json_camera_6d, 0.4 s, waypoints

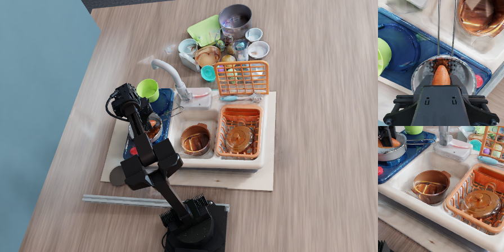R -120 -9 999, 23 46 86, 37 78 -51, 29. Camera 976, -25 -48 -84
{"arm": {"position": [-0.120, -0.009, 0.999], "rotation": [0.902, -0.431, -0.011, 0.365, 0.778, -0.512], "gripper": 0.029}}

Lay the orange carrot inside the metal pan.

{"arm": {"position": [-0.120, -0.001, 1.011], "rotation": [0.908, -0.418, -0.021, 0.346, 0.779, -0.522], "gripper": 0.043}}
